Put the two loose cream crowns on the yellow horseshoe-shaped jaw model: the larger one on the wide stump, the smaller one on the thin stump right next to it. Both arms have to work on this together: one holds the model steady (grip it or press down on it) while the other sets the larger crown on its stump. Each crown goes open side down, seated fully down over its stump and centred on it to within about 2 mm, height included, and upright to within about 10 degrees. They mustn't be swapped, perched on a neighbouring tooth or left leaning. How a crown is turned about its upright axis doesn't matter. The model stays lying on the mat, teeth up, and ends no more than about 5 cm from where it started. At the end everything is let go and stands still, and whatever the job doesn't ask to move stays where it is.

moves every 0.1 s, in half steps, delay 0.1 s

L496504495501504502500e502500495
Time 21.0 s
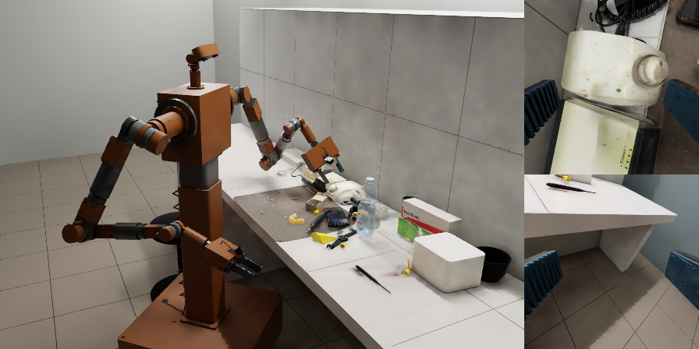C520 R494701576587536466476471407088e352682611 L582687755554582481425536444089e516681817

R498502505 L488510473503514508500e511502477
R498504507 L475520450508526516500e523500457
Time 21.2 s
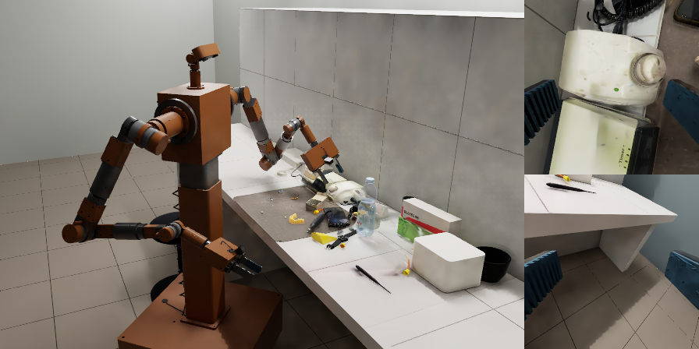C520 R494701576587536466476471407088e352682611 L581688754552583481423535447089e516681817

R500502504 L462522431510538522500e531498439
R500502504 L448518417510552526500e535496427
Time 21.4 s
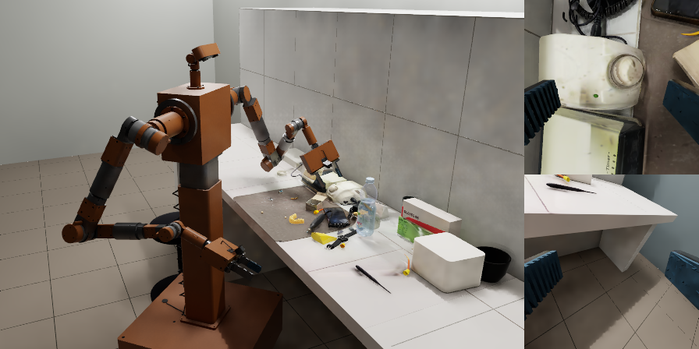C520 R494701576587536466476471407088e352682611 L577691749542588479415531458089e519681812

L435510405511564530500e541490414
L425494402510572528500e544482405
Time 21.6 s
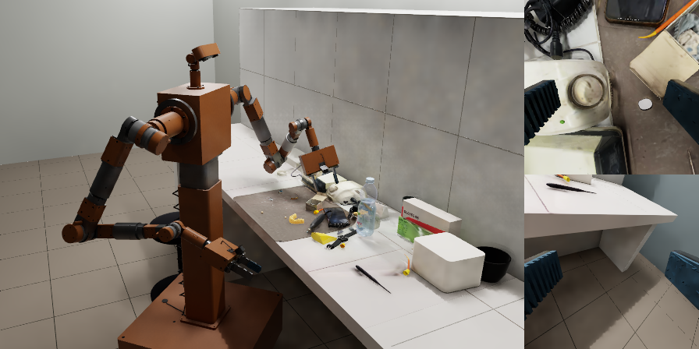C520 R494701576587536466476471407088e352682611 L570694740526593476404522480089e523680804

L420478404505580526500e543476403
L417464414503584525500e541470404
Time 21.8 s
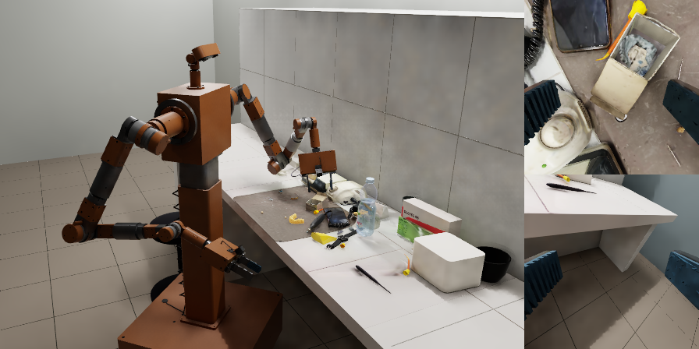C520 R494701576587536466476471407088e352682611 L564694733512596475401513501089e526679797

L419452425501584521500e539464404
L427444440498582518500e533460411
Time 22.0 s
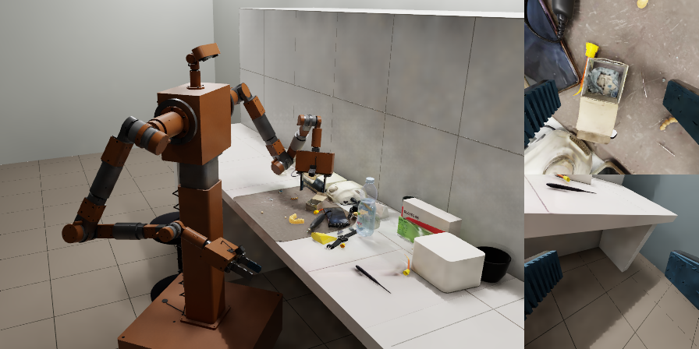C520 R494701576587536466476471407088e352682611 L551690722490597478409500541089e531675784

L438442453497574516500e528460419
L451448465496562512500e522464432
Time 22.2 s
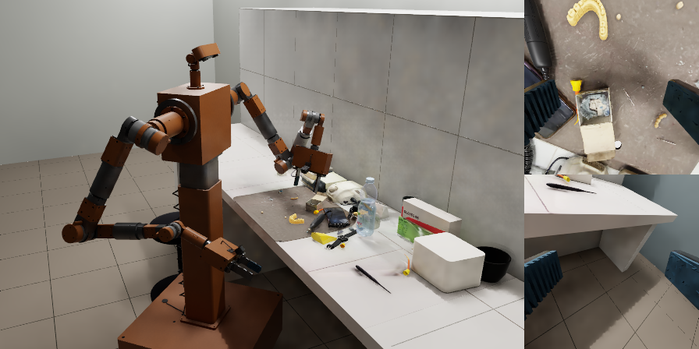C520 R494701576587536466476471407088e352682611 L543685717476596483426494567088e535671775

L466458476495546508500e514472452
L481474484495526504500e509482471
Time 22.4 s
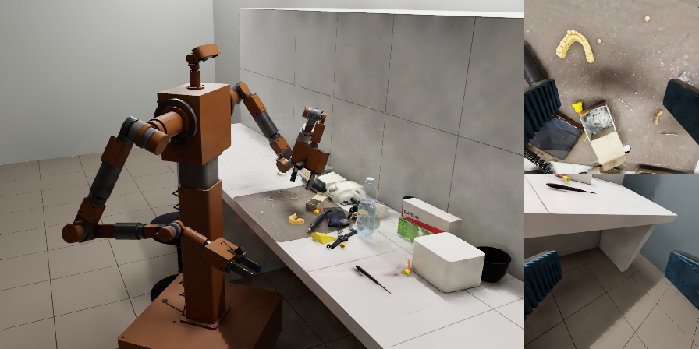C520 R494701576587536466476471407088e352682611 L538680715469594488443491582088e537668769

L494488489498510501500e503492486
L498494494
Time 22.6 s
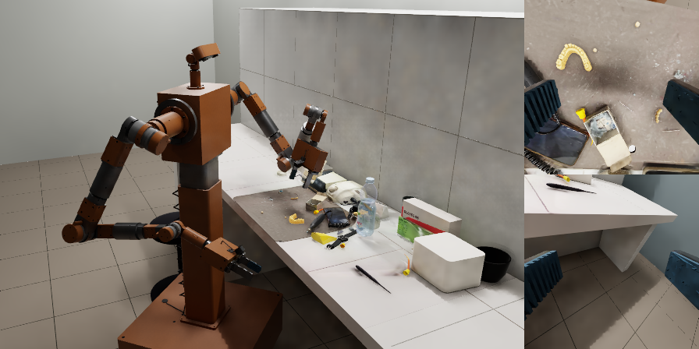C520 R494701576587536466476471407088e352682611 L537678714467594490449491585088e537666767

L500496496
L500496496
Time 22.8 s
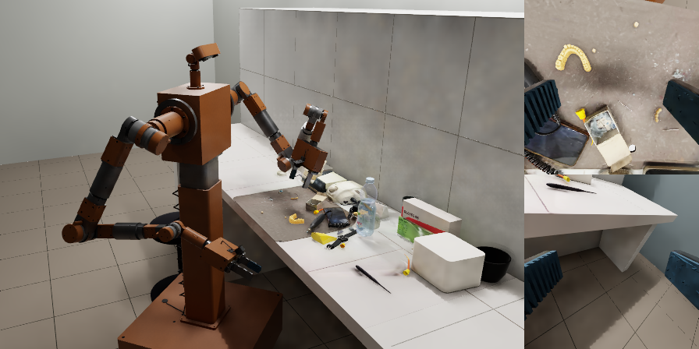C520 R494701576587536466476471407088e352682611 L537678714466594490450491586088e537666766

L500496494
L500496494
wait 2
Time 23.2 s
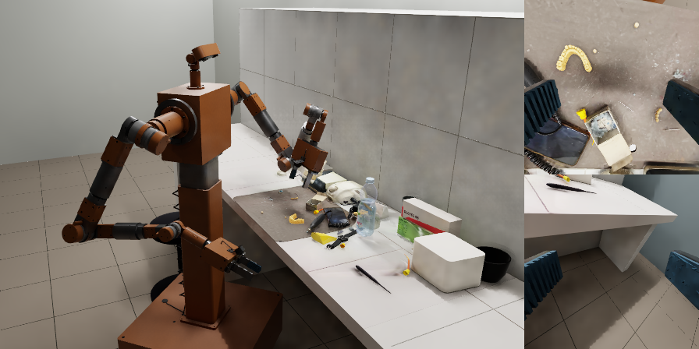C520 R494701576587536466476471407088e352682611 L537678713466594490450491586088e537666766

hold
L496506495498502501500e496504500
L488520485496510506500e488512496
L480538473493518511500e479518489
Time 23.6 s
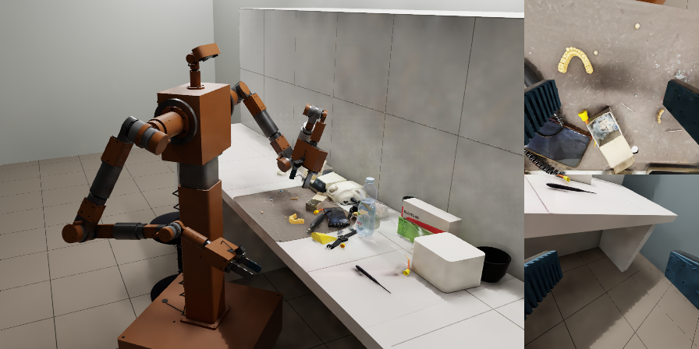C520 R494701576587536466476471407088e352682611 L536679712465593490452492587088e537667766

L470554466492524514500e468526484
L462566461491528516500e461530482
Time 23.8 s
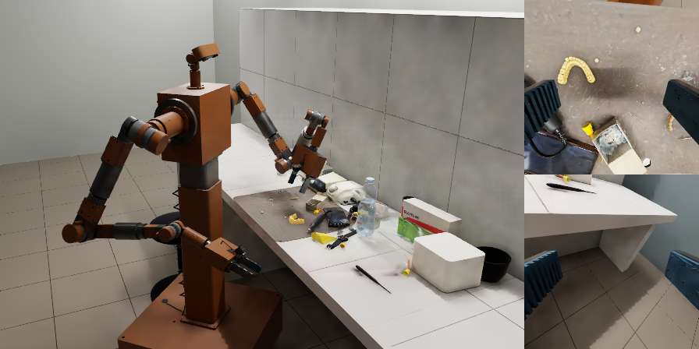C520 R494701576587536466476471407088e352682611 L535682710462592490457492590088e535668765

L458572460489530517500e459530481
L457570465489528517500e460528483
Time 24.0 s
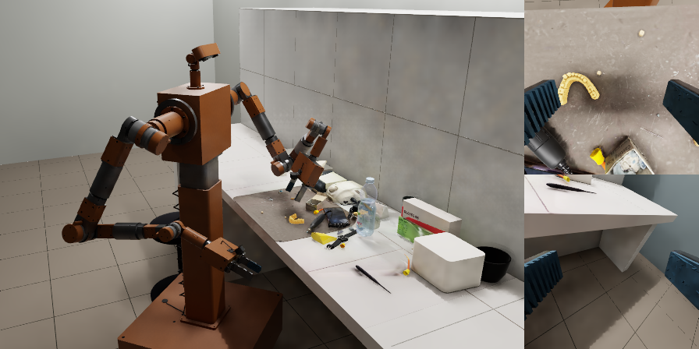C520 R494701576587536466476471407088e352682611 L530691704454588491471494595088e530672763

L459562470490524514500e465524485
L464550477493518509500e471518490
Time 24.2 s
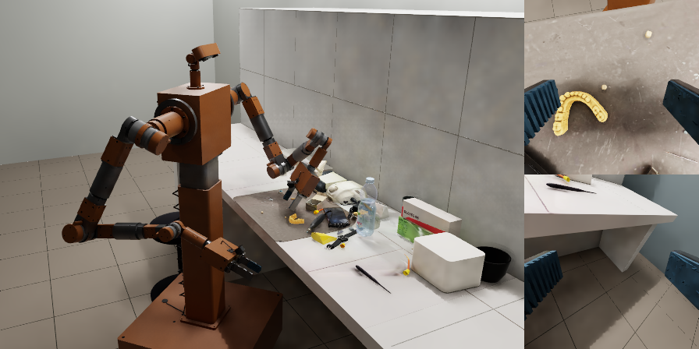C520 R494701576587536466476471407088e352682611 L525698701448585492481497598089e526675761

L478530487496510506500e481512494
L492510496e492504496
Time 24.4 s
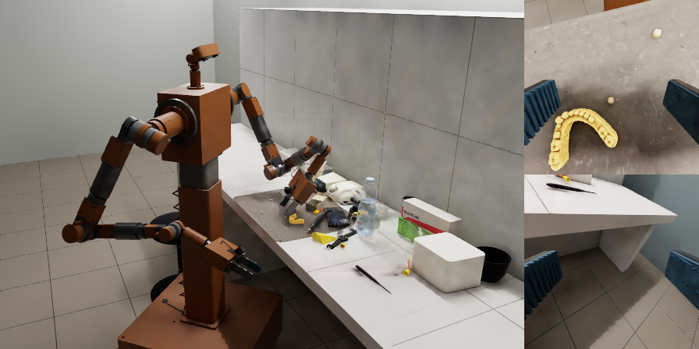C520 R494701576587536466476471407088e352682611 L522703699445583494487499599089e523677760

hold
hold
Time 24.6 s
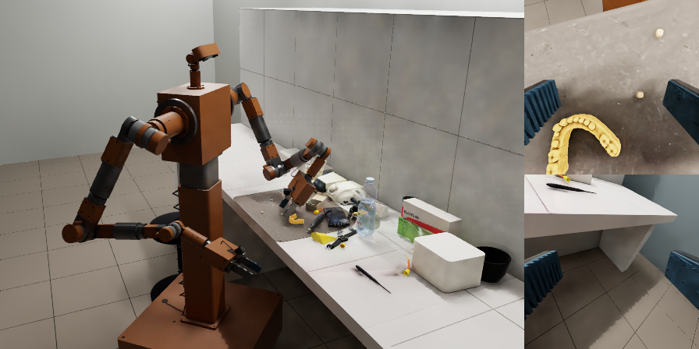C520 R494701576587536466476471407088e352682611 L521704698444583494488499599089e523677760

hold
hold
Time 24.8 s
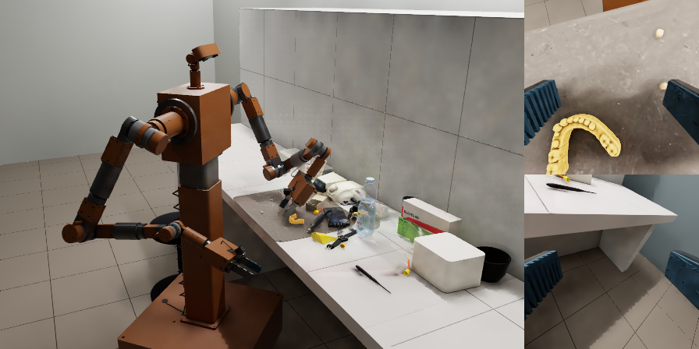C520 R494701576587536466476471407088e352682612 L521704698444583494488499599089e523677760

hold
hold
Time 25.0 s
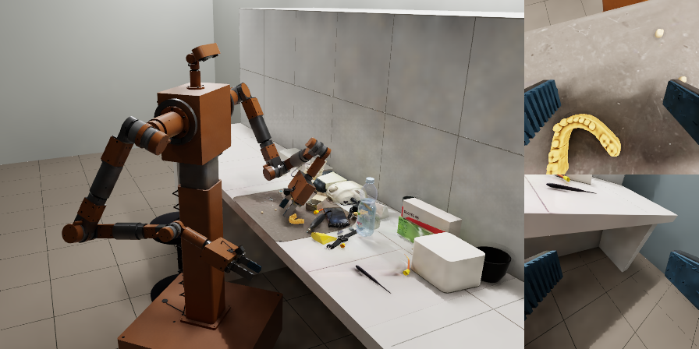C520 R494701576587536466476471407088e352682611 L521704698444583494488499599089e523677760

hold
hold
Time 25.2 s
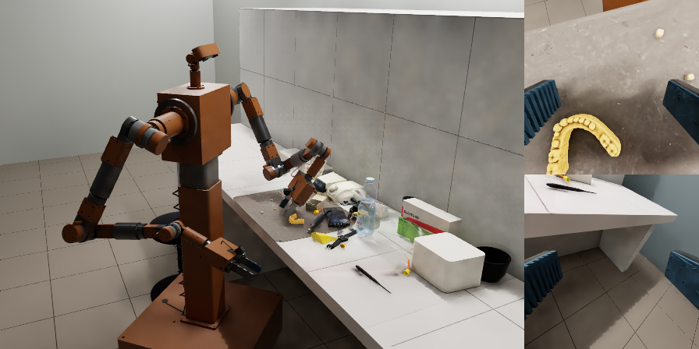C520 R494701576587536466476471407088e352682611 L521704698444583494488499599089e523677760

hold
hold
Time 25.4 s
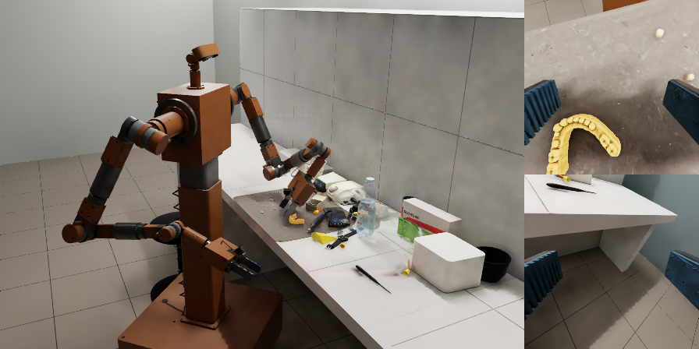C520 R494701576587536466476471407088e352682611 L521704698444583494488499599089e522677760

L488506526499504498500e499510526
L464514586499514498500e496528581
L440518633500522500500e493536618
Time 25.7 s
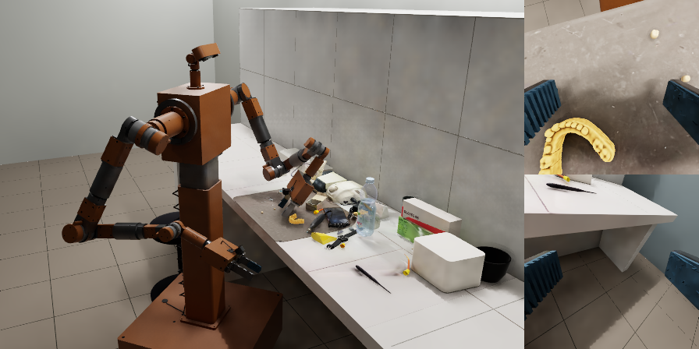C520 R494701576587536466476471407088e352682611 L520704700445583494489500599088e522678761

L445514612503518501500e489526598
L476508551503508501500e494510543
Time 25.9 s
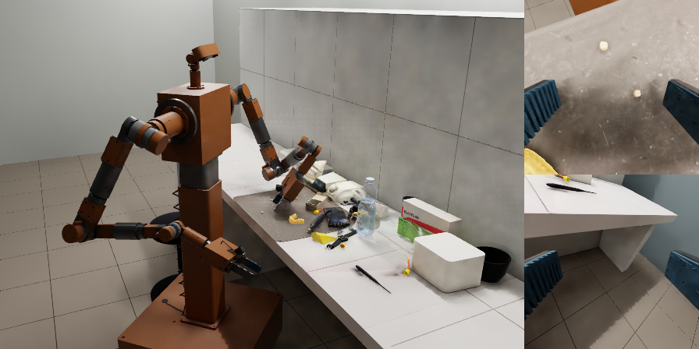C520 R494701576587536466476471407088e352682611 L513706717444583499499500600088e521682775

L497502510
hold
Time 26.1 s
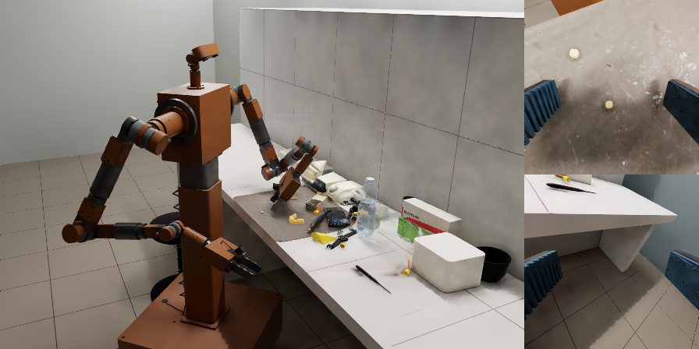C520 R494701576587536466476471407088e352682611 L511707721444583502501499600088e521683780

hold
hold
L500502500500500500460
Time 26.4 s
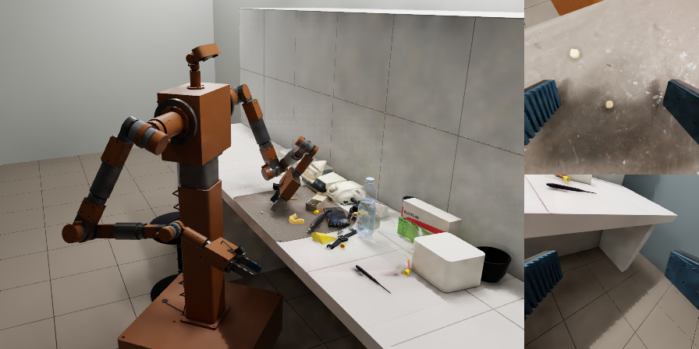C520 R494701576587536466476471407088e352682611 L511707721444583502501499600088e521683780

L500506500500500500460
L500506500500500500460
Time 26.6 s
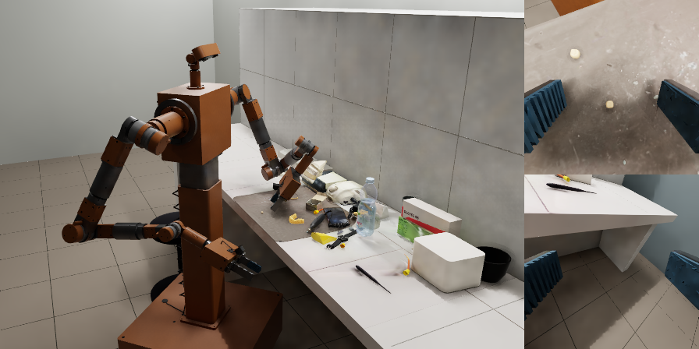C520 R494701576587536466476471407088e352682611 L511707721444583501501499600072e521683780

L500504500500500500460
L500504500500500500460
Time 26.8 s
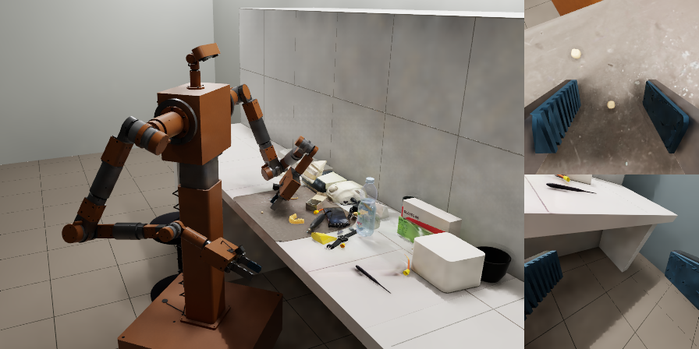C520 R494701576587536466476471407088e352682611 L511707720444583501501500600048e521683780

L500506500500500500473
L500506500500500500485
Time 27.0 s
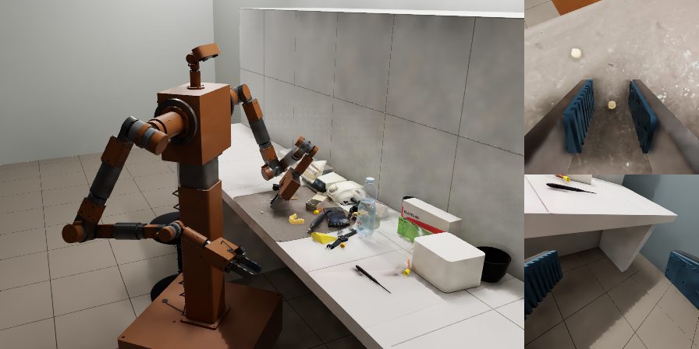C520 R494701576587536466476471407088e352682611 L511707720444583501502500600024e521683780

L500504500500500500495
L500504500
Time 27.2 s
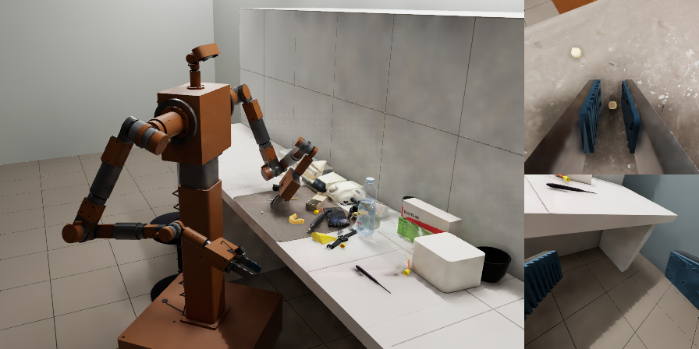C520 R494701576587536466476471407088e352682611 L511708720444583501502500600017e520683780

L500504500
L500504500
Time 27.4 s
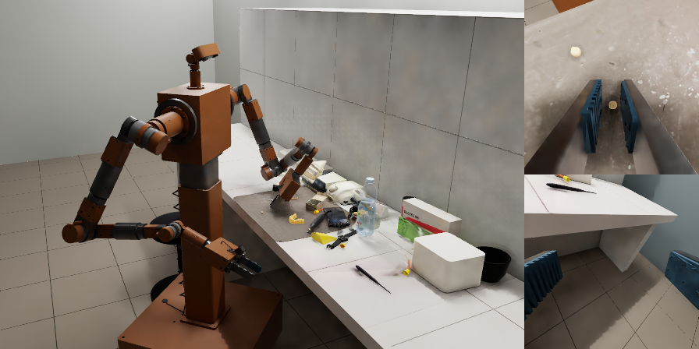C520 R494701576587536466476471407088e352682611 L511708720444583501502500600015e520683780

L501506502
L499506503
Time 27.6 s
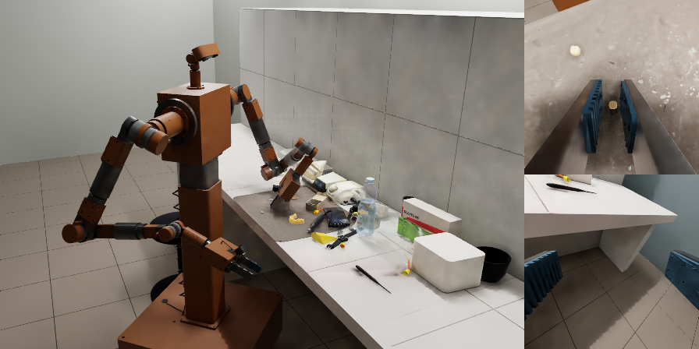C520 R494701576587536466476471407088e352682611 L511709720444583501502500600015e520683780

L498504501
hold
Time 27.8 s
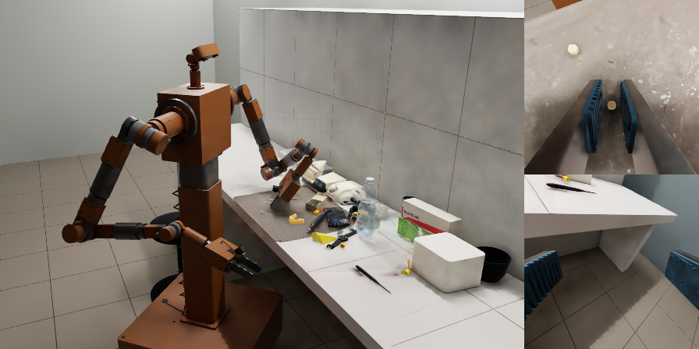C520 R494701576587536466476471407088e352682612 L511709720444583501502500600015e520684780

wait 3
L504500500
L506498500
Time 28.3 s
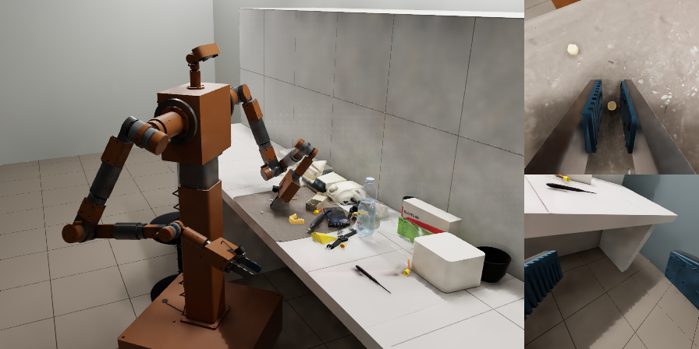C520 R494701576587536466476471407088e352682612 L511709720444583501502500600015e520684780

L504498500500500500485
L502500499500500500485
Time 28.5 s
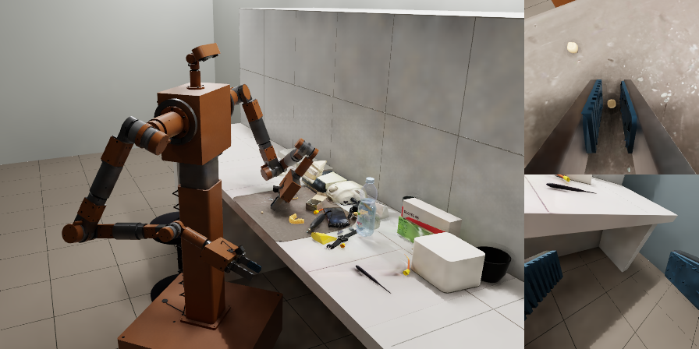C520 R494701576587536466476471407088e352682612 L511709720444583501502500600010e520683780

L500500500500500500494
L500500500500500500494
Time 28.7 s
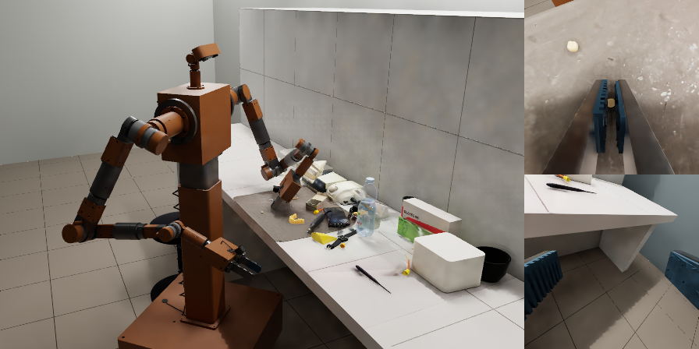C520 R494701576587536466476471407088e352682612 L511709720444583501502500600006e520683780

L500500500500500500494
L500488500
L500476500
L502472499
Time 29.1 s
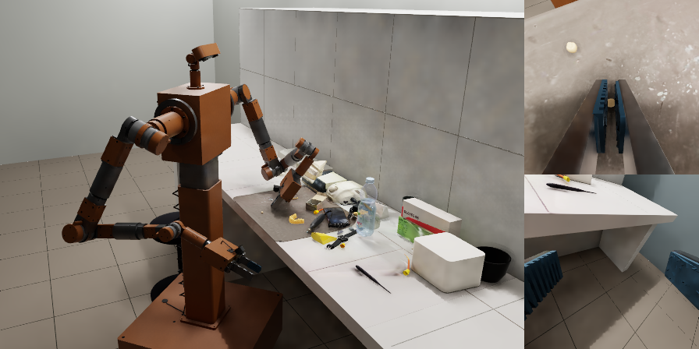C520 R494701576587536466476471407088e352682612 L512708721444583502502499600006e521683780

L502472499
L499474498
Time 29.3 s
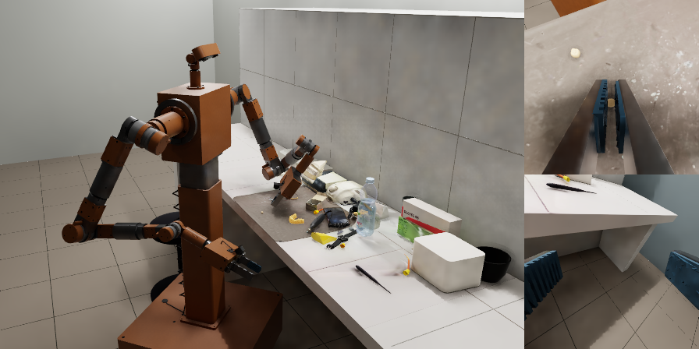C520 R494701576587536466476471407088e352682612 L512705721444583502502499600006e522682779

L499474498
L502482499
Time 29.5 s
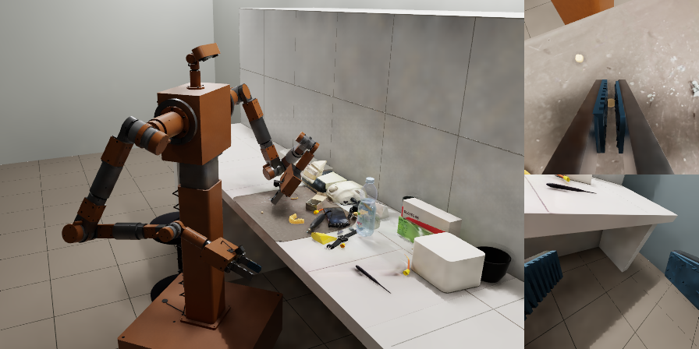C520 R494701576587536466476471407088e352682612 L512702721444583502501499600006e523682778

L502494499
hold
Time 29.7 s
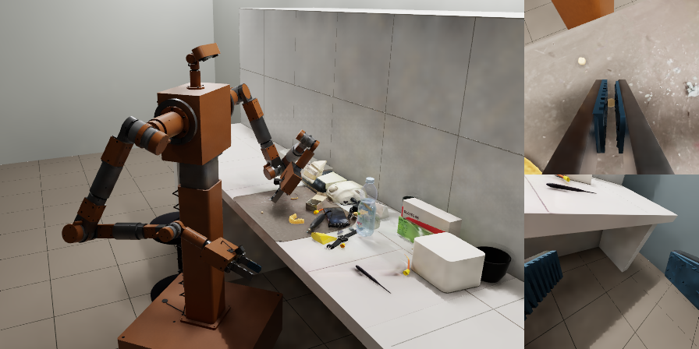C520 R494701576587536466476471407088e352682612 L512701721444583502501499600006e523681777

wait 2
L504500494e502498495
L513502476e508492480
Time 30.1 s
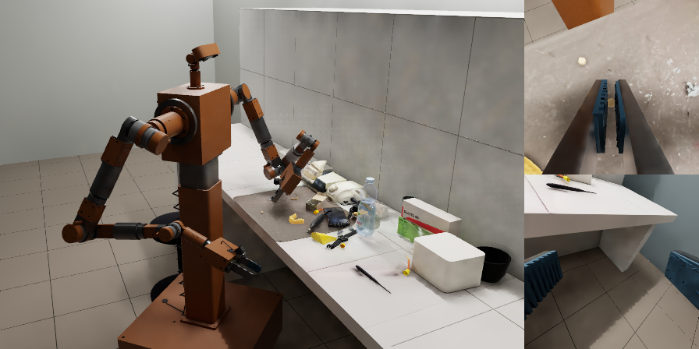C520 R494701576587536466476471407088e352682612 L512700721444583502502499600006e523681777

L526502454498502501494e514484463
L535502438499504503494e521474447
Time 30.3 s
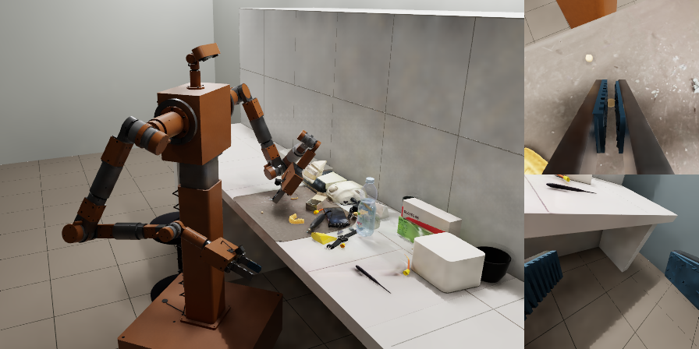C520 R494701576587536466476471407088e352682612 L514701717444583501502500600006e524680774

L539504426499506503494e523466436
L543502420498506501494e523460430
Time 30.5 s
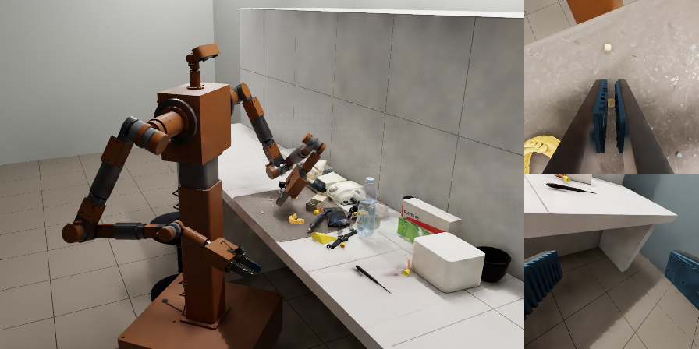C520 R494701576587536466476471407088e352682612 L518701710443582502504500600006e526677768

L542500423499508498494e522454428
L538500429499510498494e519452429
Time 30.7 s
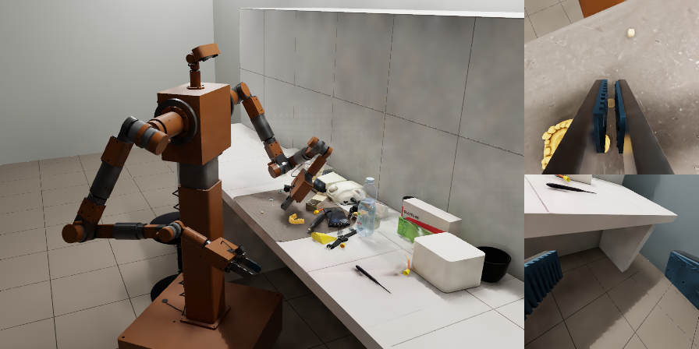C520 R494701576587536466476471407088e352682612 L523702701443582503506501600006e529672760

L530500438502508499494e514452435
L524498449502508499494e511458445
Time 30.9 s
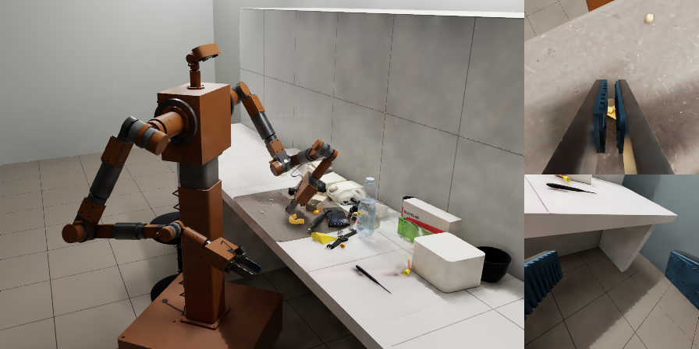C520 R494701576587536466476471407088e352682612 L526702694443582505510500600006e531667753

L518498463501506497494e506466459
L509498479e504480477
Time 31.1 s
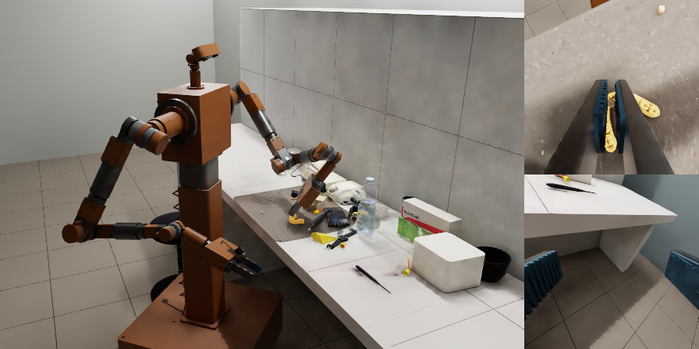C520 R494701576587536466476471407088e352682612 L528702690444582507512500599006e532664748

L504498492e501492491
hold
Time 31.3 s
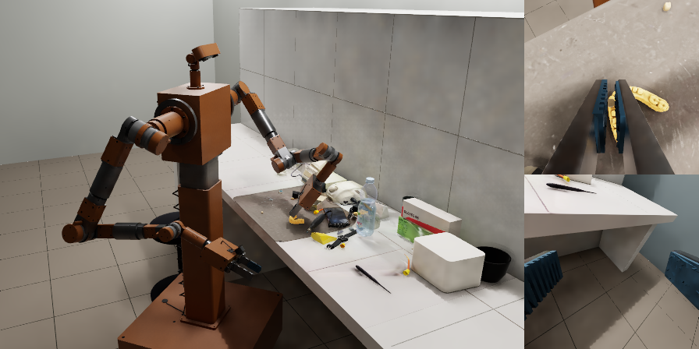C520 R494701576587536466476471407088e352682612 L529702687444583507513500599006e532662746

hold
hold
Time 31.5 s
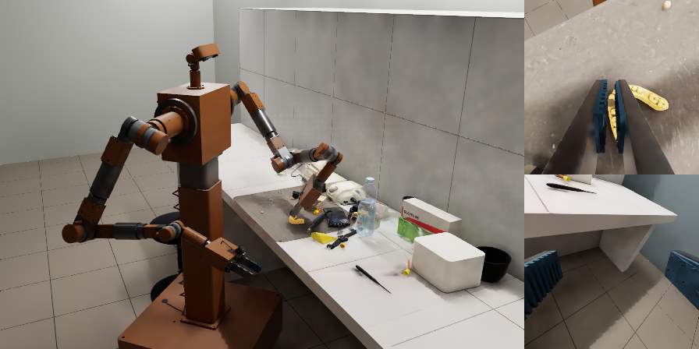C520 R494701576587536466476471407088e352682612 L530702687445583508513499599006e532661746

hold
L500502500
L501504502
L501504502
L501506502
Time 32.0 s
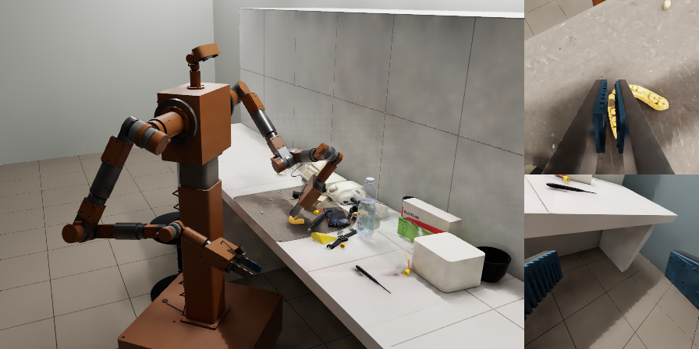C520 R494701576587536466476471407088e352682612 L530702687445583508513500599006e532661746

L501506502
L500504500
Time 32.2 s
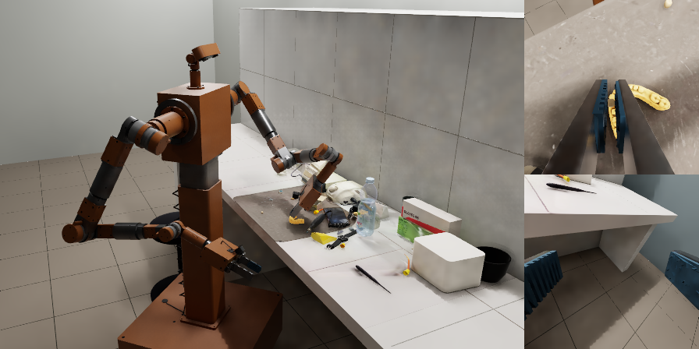C520 R494701576587536466476471407088e352682612 L530703687445583507513500599006e532662746

L500504500
hold
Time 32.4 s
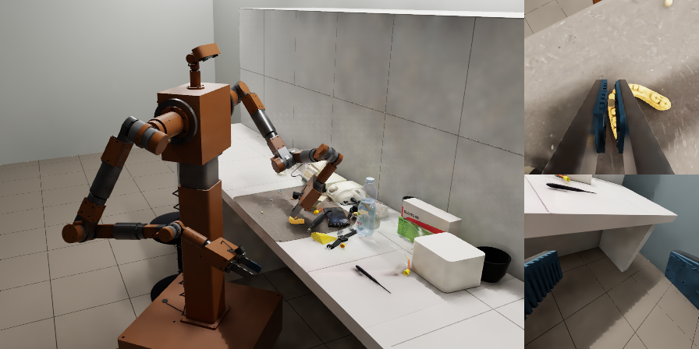C520 R494701576587536466476471407088e352682612 L530703687445583507513500599006e532662746

L500504500
L500506500
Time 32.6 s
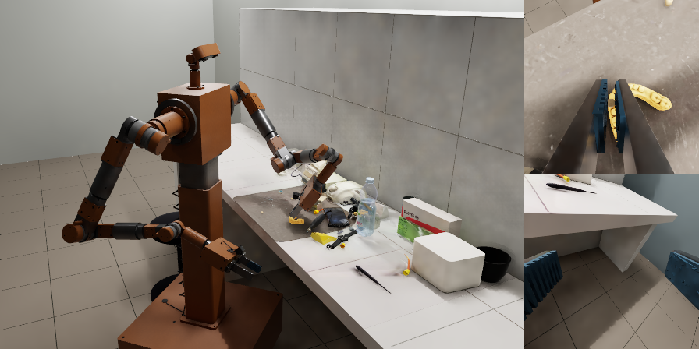C520 R494701576587536466476471407088e352682612 L530703687445583507513500599006e532662746

L501506502
L501506502
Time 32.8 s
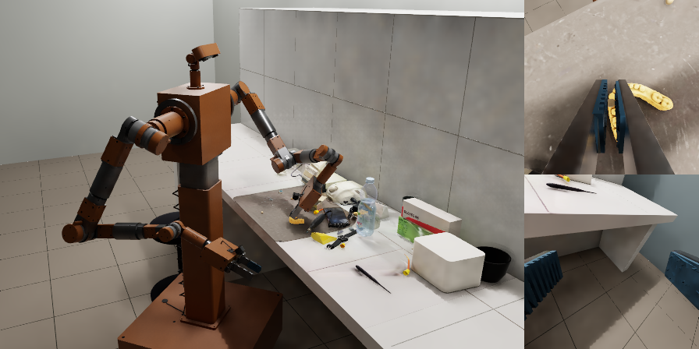C520 R494701576587536466476471407088e352682612 L530704687445583507513500599006e532662746

hold
hold
